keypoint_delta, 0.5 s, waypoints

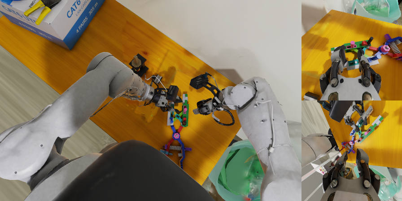R 190 823 170, -49 87 -5, 75 44 49, 26. L 132 970 220, 88 39 -26, -28 -1 -96, 34. Camera 1039, 0 97 25, 100 0 0

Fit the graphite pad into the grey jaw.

R500500500503503501496499497 L490444556452558481472557512
